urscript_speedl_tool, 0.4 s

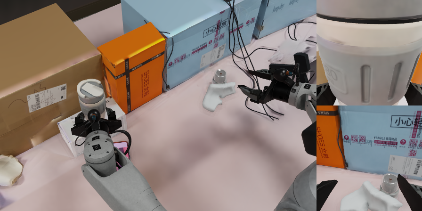R 297 862 792, -75 28 60, 62 0 78, 82. L -206 887 681, -22 32 92, 97 2 23, 71. Camera 1037, 0 79 62, 100 0 0

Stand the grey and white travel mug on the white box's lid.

speedl(in_tool([0.000, 0.000, 0.000, 0.00, 0.00, 0.00]), a=5) # right
rq_move(0) # right
speedl(in_tool([-0.027, -0.041, 0.039, 0.15, 0.02, -0.06]), a=5) # left
rq_move(162) # left
